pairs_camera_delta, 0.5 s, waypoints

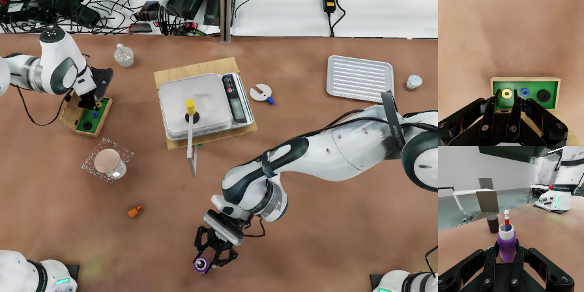R -49 349 914, -55 83 6, -79 -55 27, 41. L -460 -160 1176, 1 42 91, -21 89 -41, 36. Camera 1023, -1 -42 -91

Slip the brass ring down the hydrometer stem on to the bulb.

R: position x=+0 y=+0 z=+0 rotation rx=+0.1 ry=+0.0 rz=-0.1 grip=-41 | L: position x=+0 y=-7 z=-13 rotation rx=+0.0 ry=+0.0 rz=-0.1 grip=-35
